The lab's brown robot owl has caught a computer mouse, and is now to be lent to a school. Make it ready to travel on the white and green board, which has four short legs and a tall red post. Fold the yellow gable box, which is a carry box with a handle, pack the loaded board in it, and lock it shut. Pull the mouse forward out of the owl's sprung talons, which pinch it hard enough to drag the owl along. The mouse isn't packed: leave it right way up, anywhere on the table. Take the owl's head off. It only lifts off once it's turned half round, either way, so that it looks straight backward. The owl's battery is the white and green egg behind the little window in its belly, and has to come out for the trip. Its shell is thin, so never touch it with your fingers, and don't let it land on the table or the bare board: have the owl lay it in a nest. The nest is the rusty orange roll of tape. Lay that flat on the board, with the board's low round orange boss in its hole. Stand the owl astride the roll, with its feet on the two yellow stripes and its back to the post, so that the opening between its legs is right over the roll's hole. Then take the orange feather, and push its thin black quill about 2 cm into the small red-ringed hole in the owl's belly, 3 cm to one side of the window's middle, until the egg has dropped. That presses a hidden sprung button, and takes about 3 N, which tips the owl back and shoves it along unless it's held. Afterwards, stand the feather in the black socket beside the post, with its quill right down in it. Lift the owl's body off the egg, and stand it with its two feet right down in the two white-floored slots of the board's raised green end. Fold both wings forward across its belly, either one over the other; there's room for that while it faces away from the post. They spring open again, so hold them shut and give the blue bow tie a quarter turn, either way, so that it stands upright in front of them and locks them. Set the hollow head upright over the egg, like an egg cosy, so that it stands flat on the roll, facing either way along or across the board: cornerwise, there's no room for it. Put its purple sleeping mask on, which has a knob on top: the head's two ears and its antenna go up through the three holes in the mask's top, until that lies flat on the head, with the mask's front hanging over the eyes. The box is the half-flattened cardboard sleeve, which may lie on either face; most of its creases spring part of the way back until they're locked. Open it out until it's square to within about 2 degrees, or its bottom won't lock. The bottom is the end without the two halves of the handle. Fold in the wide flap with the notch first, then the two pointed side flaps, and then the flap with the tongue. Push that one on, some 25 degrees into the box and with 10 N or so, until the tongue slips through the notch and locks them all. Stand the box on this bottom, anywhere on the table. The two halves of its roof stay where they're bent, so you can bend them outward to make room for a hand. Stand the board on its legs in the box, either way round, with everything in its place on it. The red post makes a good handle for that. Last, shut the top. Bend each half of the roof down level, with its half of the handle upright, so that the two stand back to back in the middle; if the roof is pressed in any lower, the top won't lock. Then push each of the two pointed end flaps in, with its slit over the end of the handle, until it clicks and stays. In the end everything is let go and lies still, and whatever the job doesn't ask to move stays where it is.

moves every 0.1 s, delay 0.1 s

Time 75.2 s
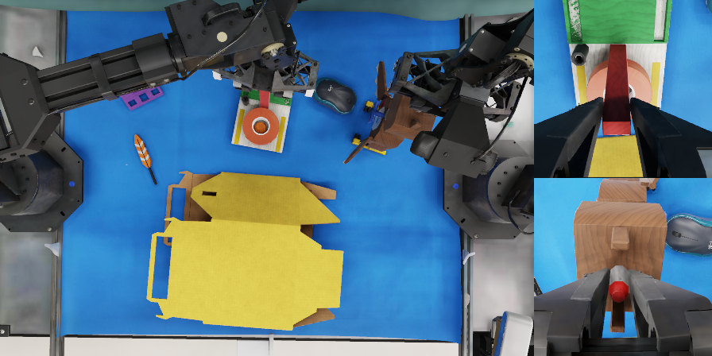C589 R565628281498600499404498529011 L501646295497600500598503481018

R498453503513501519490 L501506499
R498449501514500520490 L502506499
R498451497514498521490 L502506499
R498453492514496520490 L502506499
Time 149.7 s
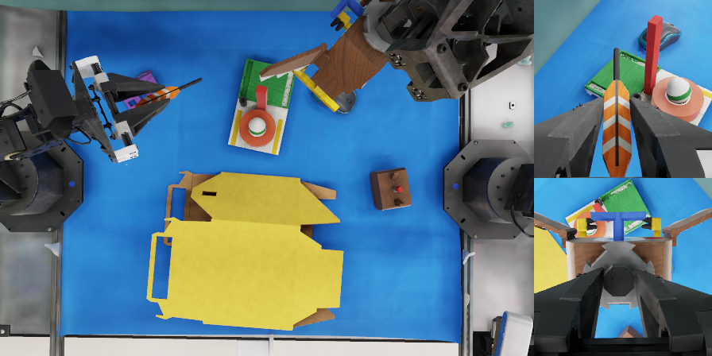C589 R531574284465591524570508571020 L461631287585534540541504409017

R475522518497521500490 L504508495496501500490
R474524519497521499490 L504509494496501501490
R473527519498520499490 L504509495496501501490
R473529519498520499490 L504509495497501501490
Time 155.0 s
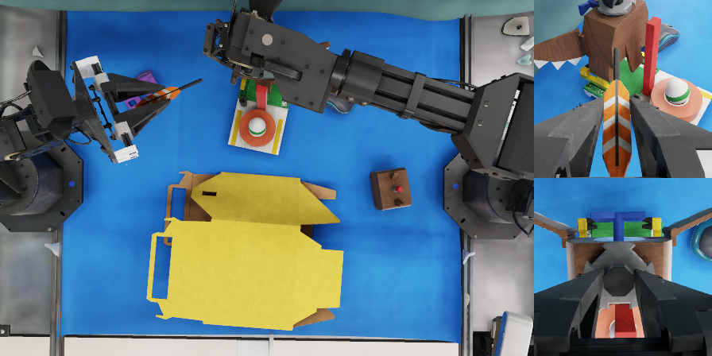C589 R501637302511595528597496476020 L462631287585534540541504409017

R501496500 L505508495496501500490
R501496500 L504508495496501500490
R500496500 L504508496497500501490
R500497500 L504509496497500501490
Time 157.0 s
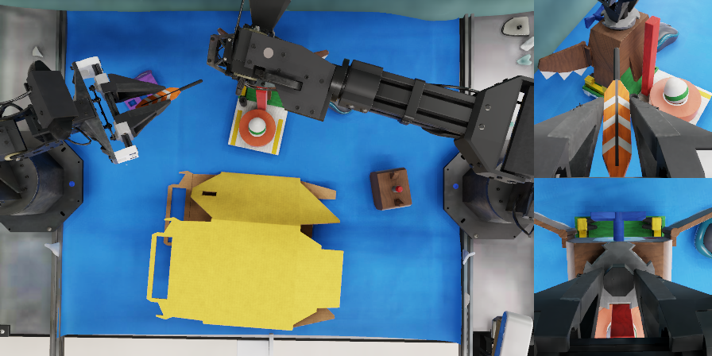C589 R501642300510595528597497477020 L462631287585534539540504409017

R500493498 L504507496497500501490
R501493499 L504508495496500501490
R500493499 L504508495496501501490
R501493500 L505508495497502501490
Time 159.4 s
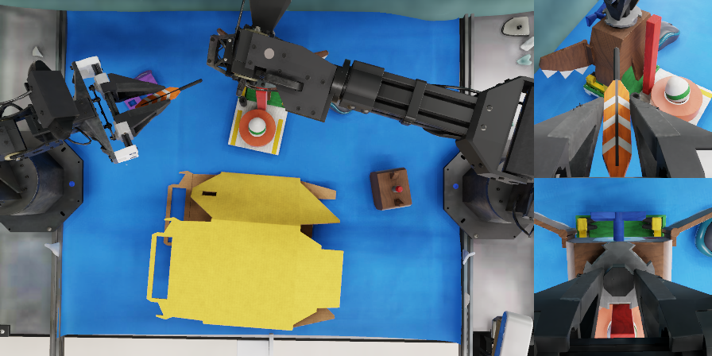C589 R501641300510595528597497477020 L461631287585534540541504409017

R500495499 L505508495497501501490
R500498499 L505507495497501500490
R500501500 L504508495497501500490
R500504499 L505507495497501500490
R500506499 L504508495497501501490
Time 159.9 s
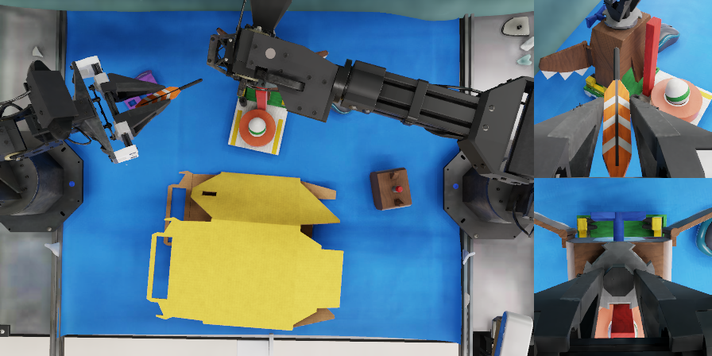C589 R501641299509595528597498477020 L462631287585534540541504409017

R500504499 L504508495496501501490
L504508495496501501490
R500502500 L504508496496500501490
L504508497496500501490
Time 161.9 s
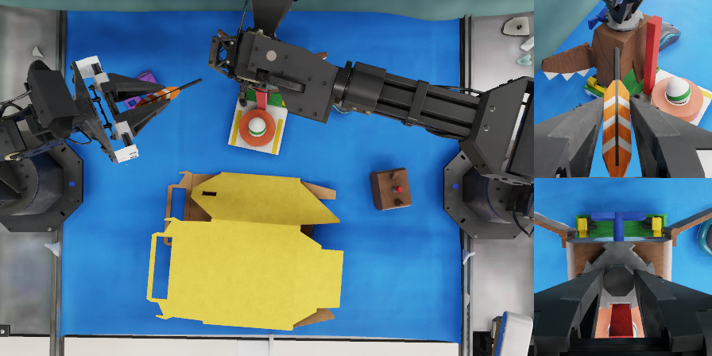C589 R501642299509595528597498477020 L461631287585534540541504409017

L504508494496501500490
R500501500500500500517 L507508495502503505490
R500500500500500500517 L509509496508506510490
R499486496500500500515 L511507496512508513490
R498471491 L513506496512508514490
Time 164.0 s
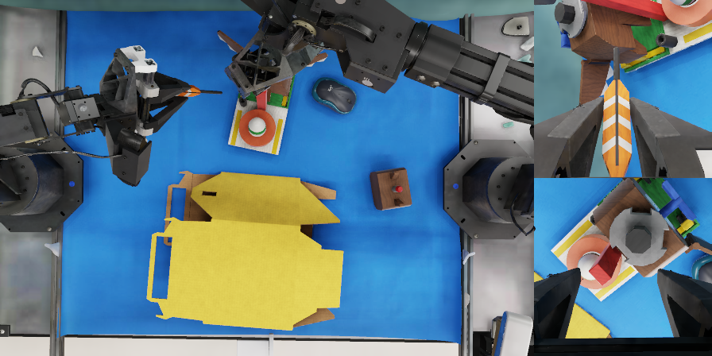C589 R504632293482598505579511560054 L472634286570562535465573442017

R503500504499481508500 L516505491507513512490
R503501503499482509505 L516505490507514512490
R503500502499481510500 L516506490507515513490
R503500503500482510505 L516506491507515512490
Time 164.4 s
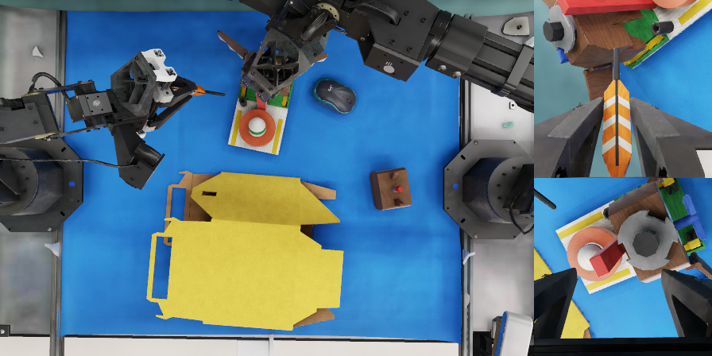C589 R505632293473596499559518579060 L474634286565568534445573460017

R503500504501482510500 L516506490506515512490
R503500504502483511500 L516506490506515512490
R502501503503483511500 L516506489506515512490
R502500503504484512500 L516505490506516512490
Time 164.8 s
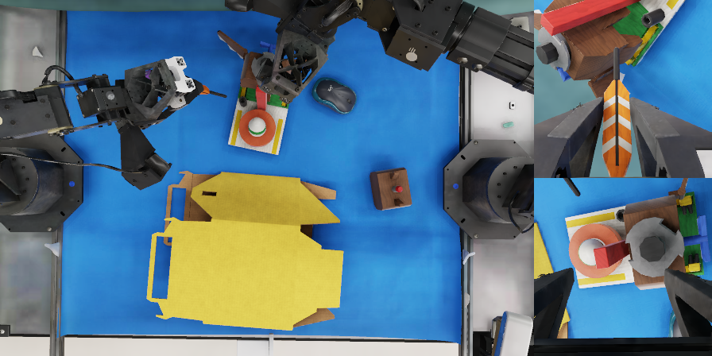C589 R507631293462592494535521591064 L476635286559574532428566481017

R502502503504484512500 L516505490506516512490
R502501503505484512500 L516505490505516512490
R503501503506485512500 L516506488505516512490
R503501504507486513500 L516506488505517512490
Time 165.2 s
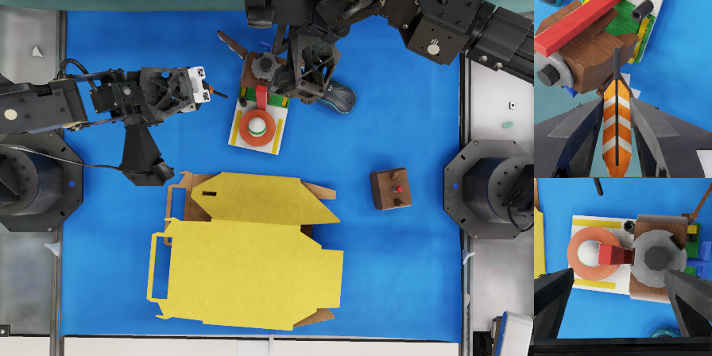C589 R508631293452587491510516598064 L478636286553579531416555503017

R502501503508486513500 L516506488505517512490
R503502504509487512500 L516506489504517512490
R503502504509488512500 L516506489504517512490
R501502504505494508500 L516506488504518512490
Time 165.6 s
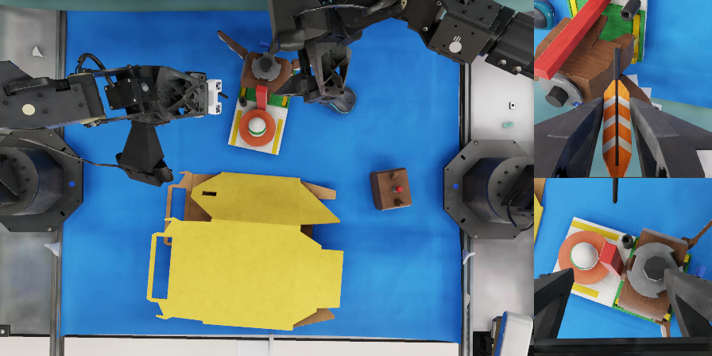C589 R510631292441580490487502599064 L480637286546584529412540525017

R501503504500499503500 L516506488504518512490
R500503504 L516506487503518512490
R500503504 L516507487503518512490
R500504504498502501500 L516506487503519512490
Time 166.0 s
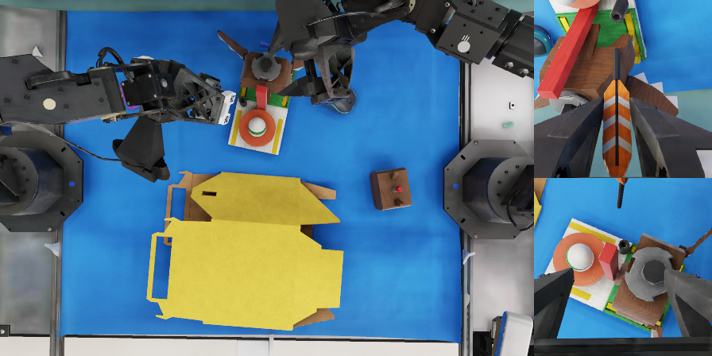C589 R510631292438578491482498598064 L482637286538588528414523546017

R500504504 L515506487503519513490
R500503505 L516506487502519512490
R500503504498502501500 L516507488502519512490
R500503504498502500500 L520510491500515509490
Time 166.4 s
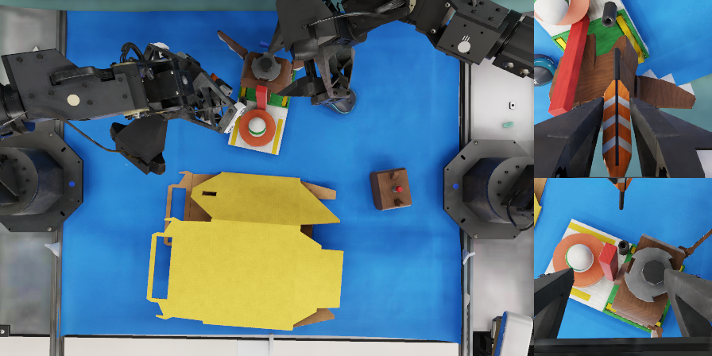C589 R510631292438578491482498598064 L483637286530592526424506564017

R501504504 L522512493499510506490
R500503504 L523513494498507504490
R500503504 L519511492498505502490
R500503504497502501500 L513513490498503501490
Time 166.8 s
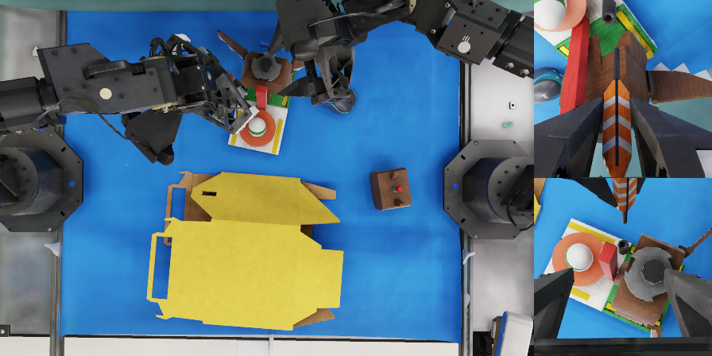C589 R510631292438578491482497598064 L487639288526593526431499573017

R500503504497502500500 L510514490497502500490
R500503504498502500500 L510514489497502500490
R500503504 L508515488497501500490
R500503504 L507517489
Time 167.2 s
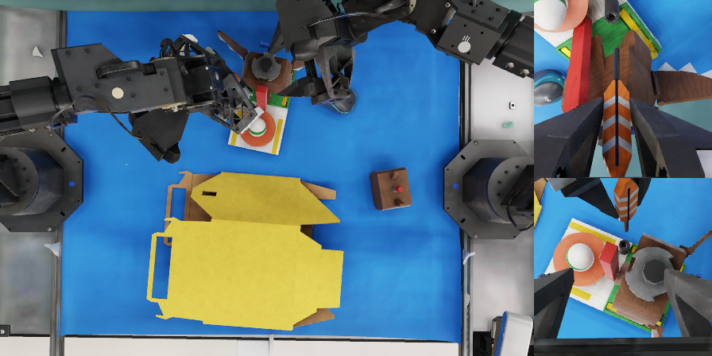C589 R510631292438578491482498598064 L489641288526593526432498574017

R500503505 L507518489497501501490
R499502504 L505516489497501501490
R499503504 L504514488497501501490
R499503503 L504511488497501501490
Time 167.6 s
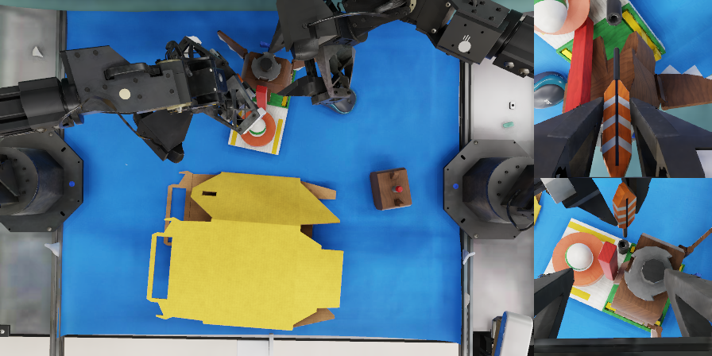C589 R510631293438578491482497598064 L490643288526593526433498574017

R499502503 L504511488497501501490
R499503503 L504510488497501501490
R500503503 L504510488497500501490
R500503503 L504510488497500501490
R499503503 L504510488497501501490
R500503504 L504511488497501501490
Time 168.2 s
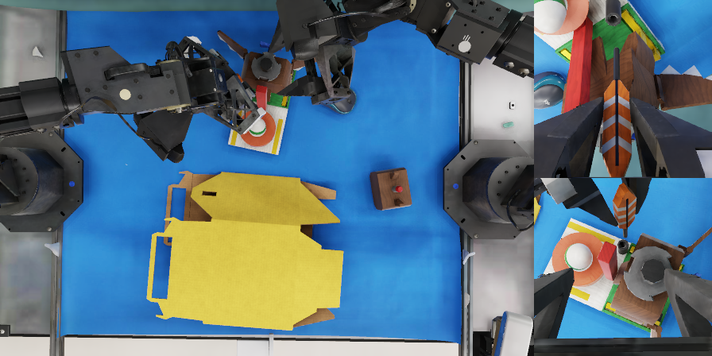C589 R510631293438578491482497598064 L490643288526593526433498574017

R499503503 L504510488497501501490
R499503503 L504511488497501501490
R500503503 L504511488497501501490
R499503504 L504511487497501501490
R500503503 L504511488497501501490
R500503503 L503515488496501501490
R499503503 L503520487496501501490
R499503503 L503524487495501501490
R500503503 L503525487496501501490
R500503504 L503524488496501501490
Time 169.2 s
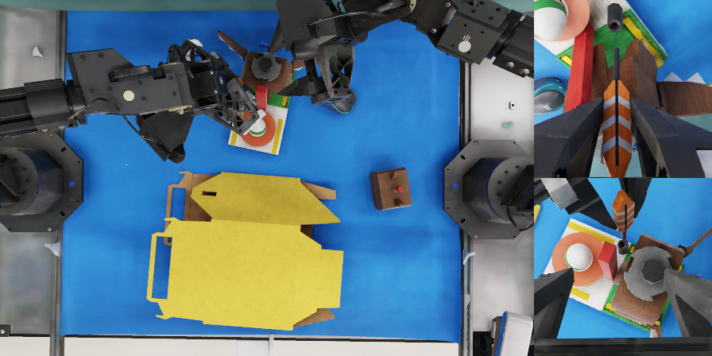C589 R510631293438578491482497598064 L490646288526593525433499574017

R499503503 L503521488496501501490
R499503503 L503519488496501501490
R499503503 L502519488496501501490
R500503503 L502520487496501501490
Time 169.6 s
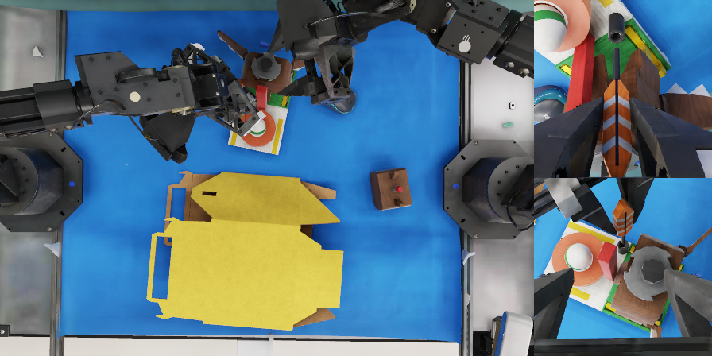C589 R510631293438578491482497598064 L490650288527593524433500574017

R499503503 L502520488496501501490
R500504503 L503516488496501500490
R499502503 L503514488496501501490
R500504503 L502512488496501501490
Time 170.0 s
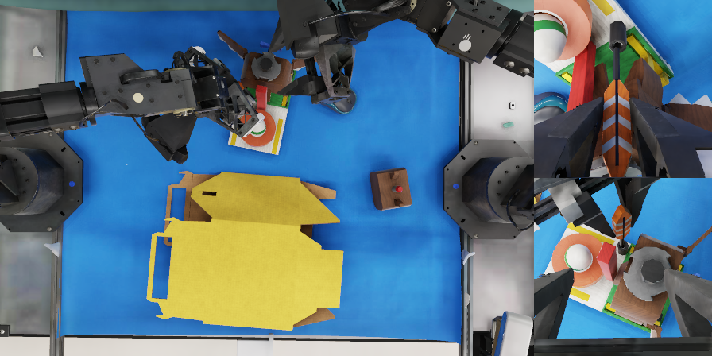C589 R510631293438578491483498598064 L490652288527593523433501575017

R499503502 L502511488497501501490
R500503502 L503511488497501501490
R500503503 L503510489497500501490
R499503502 L503510488497500501490
R500503503 L503510488497501501490
R500503502 L503509488497501501490
R500504502 L503509488497501501490
R499503502 L503510488497500501490
R499503502 L503510488497501501490
R500503503 L503510489497500501490
R500503502 L503509489497500501490
R499503502 L503510488497500501490
R500503502 L503510489497501501490
R499503502 L504510488497501501490
R500503502 L503510488496500501490
R499503502 L503510488496500501490
R499503502 L503509488497501501490
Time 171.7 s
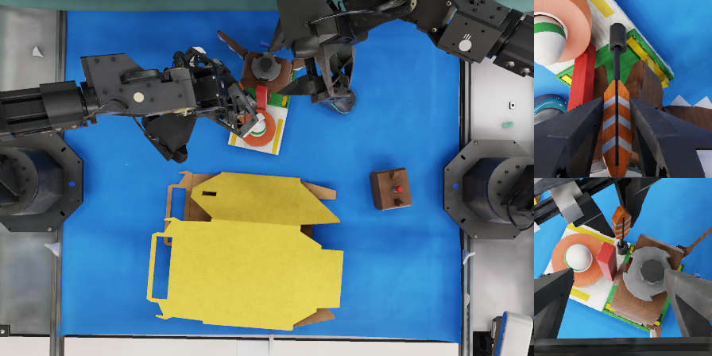C589 R510631293437578491483498599064 L489653288527594523434501575017

R499503502 L503509489497501501490
R500503502 L504509489
R499503502 L503509489497500501490
R499503502 L503509488497501501490
R500503503 L503509488497500501490
R500503503 L503512488497500500490
R500504502 L503515488497501500490
R500503502 L503517488497501501490
R500503502 L502519489497500501490
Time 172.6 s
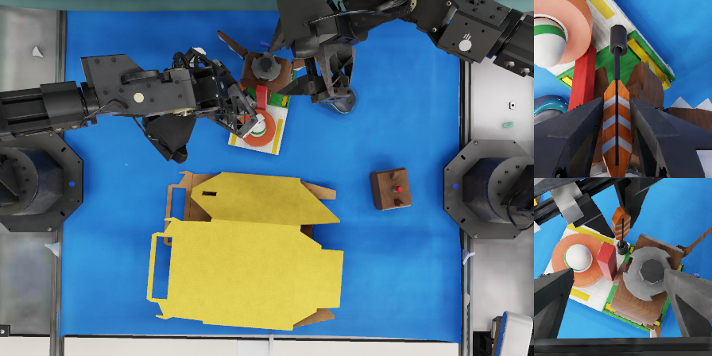C589 R510631293437578491483498599064 L489654288527593523434501575017

R500504502 L502520489497500501490
R500503502 L502520488497500501490
R499503502 L503516487496500501490
R499504502 L502513488496500501490
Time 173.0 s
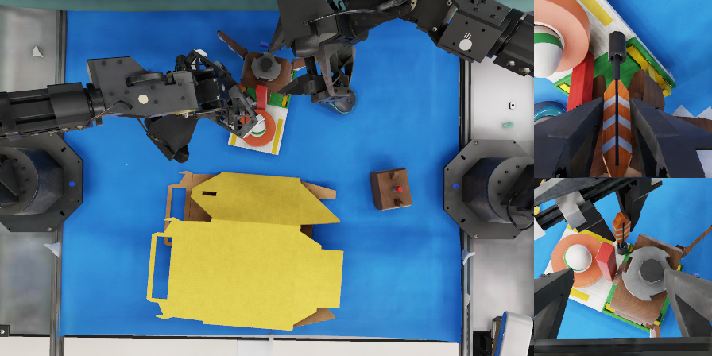C589 R510631293437577491483498599064 L489656288527593523434501575017

R500504501 L503511487497500501490
R500504501 L502511487497500501490
R499503502 L502511487497501501490
R499503502 L503511486497501501490
R500504501 L503511487497500501490
R500504501 L502510487497500501490
R499503502 L503510487497500501490
R500504501 L502510487497500501490
R500503501 L503510486496501501490
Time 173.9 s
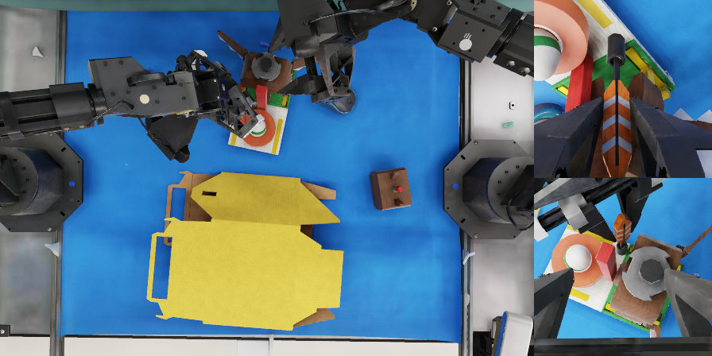C589 R510631293437577491483498599064 L489657288527594523434501575017

R499503502 L503510486497501501490
R499503502 L503510487497501501490
R500504502 L503509487497500501490
R500504501 L503510486497501501490
R499503502 L503510487497500501490
R500504502 L502510487497500501490
R499504501 L503510486497501501490
R500504501 L503510486497501501490
R500504501 L503511487497501501490
R499503501 L503510487497501501490
R499503502 L503510486497501501490
R499504501 L502510487496500501490
R499503501 L502510487496500501490
R500503502 L503510486497501501490
R500504502 L502510488497501501490
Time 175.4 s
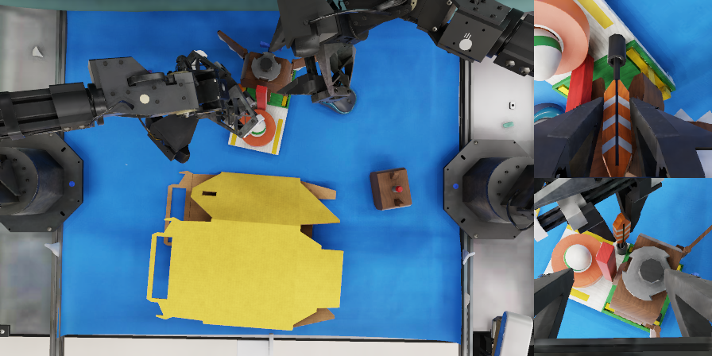C589 R510631293437577491483498599064 L489657288527594523433501575017

R500504501 L503509487497501501490
R499503501 L503509487497501501490
R499504501 L502510487497501501490
R500504502 L503509488497500501490
R499504501 L503509487497501501490
R499503502 L503509487497501501490
R499504501 L503510487497501501490
R499504501 L503513487497501501490
R500504501 L503516487497501501490
R500504502 L503516487497501501490
R500502501 L502517487497500501490
R500503500 L502518487497500501490
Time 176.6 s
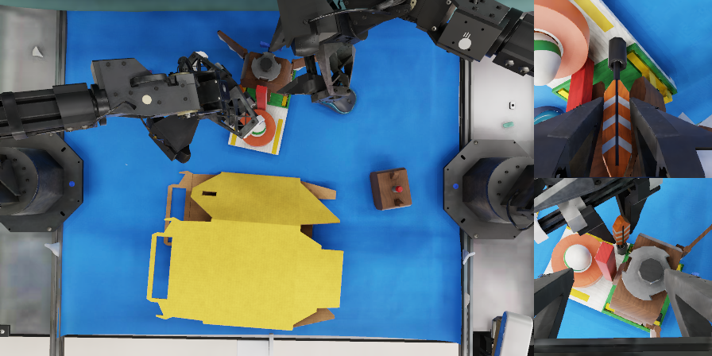C589 R510631293437577491484498599064 L490659288527594523434501575017

R499502501 L502517486497500501490
R499502501 L501515487497500502490
L501515487497501502490
L501515486496501502490
